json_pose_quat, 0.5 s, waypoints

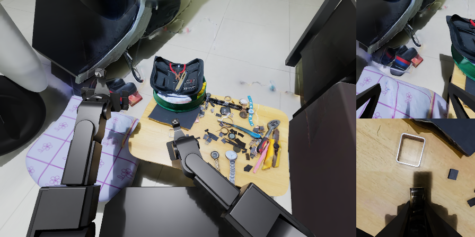R 439 21 14, 33 10 -94, 28 -96 0, 19. L 601 277 163, 84 10 -54, 1 -99 -16, 99. Base. Camera 218 27 626, 51 0 -86, -1 -100 0
{"right": {"position": [0.439, 0.021, 0.014], "rotation": [0.027, -0.974, -0.140, -0.173], "gripper": 0.019}, "left": {"position": [0.601, 0.277, 0.163], "rotation": [0.072, -0.877, 0.032, -0.474], "gripper": 0.099}, "base": [0.000, 0.000, 0.000]}

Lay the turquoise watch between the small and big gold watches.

{"right": {"position": [0.446, 0.023, 0.017], "rotation": [0.026, -0.973, -0.144, -0.179], "gripper": 0.044}}
